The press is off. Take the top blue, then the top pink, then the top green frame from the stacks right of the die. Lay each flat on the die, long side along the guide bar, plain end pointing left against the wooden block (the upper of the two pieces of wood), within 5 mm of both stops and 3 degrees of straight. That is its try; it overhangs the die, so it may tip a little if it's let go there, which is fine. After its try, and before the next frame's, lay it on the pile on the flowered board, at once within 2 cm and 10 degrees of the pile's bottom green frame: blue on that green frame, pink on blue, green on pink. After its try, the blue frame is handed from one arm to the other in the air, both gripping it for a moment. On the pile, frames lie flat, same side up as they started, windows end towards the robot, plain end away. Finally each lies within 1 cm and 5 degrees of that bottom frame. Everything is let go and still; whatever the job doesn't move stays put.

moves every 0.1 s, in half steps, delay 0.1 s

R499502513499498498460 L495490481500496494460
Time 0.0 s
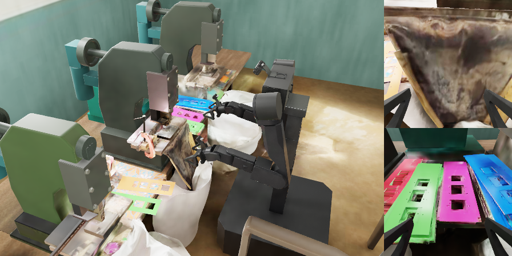C535 R515789712413538532535501594099e632784680 L491788602414536535537498593099e599781546

R497500531499496496460 L491478459498490490460
R501504547500496494461 L484456442498488490463
R500502568502498495481 L479446433498486490484
R496500568500496496500 L472438432499484492500
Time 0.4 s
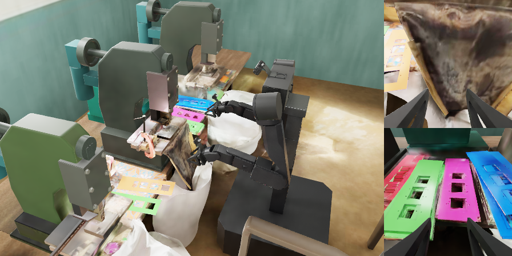C535 R516790714413541528532502595049e632783683 L492788596417547531533496594051e599781545

R497502548 L481452460501492497500
R497502548502500495500 L482452460500492500500
R497502548500496494500 L486460446499488487500
R497500565500496494500 L476444432496486491500
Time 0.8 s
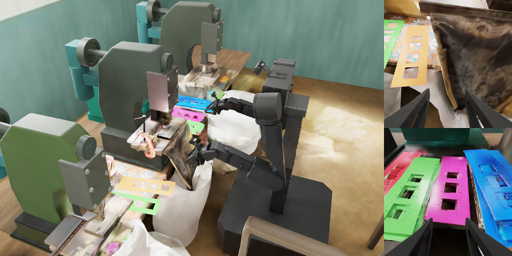C535 R515791721413544523527502596045e632781691 L489782584421557522523494597047e594780542

R500496556 L479448461498492501500
R498500546501502497500 L483456461499492498500
R496504540499498496500 L487462449499488487500
R497500553500498496500 L475444430496484491500
